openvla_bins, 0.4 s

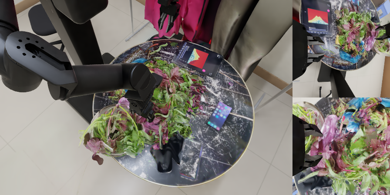R -19 79 809, -1 44 90, 87 45 -21, 67. L 92 -349 942, -22 73 64, -86 -45 22, 31. Camera 829, 1 -45 -89

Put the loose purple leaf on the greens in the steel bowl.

128 128 128 128 128 128 156 128 128 128 128 128 128 74
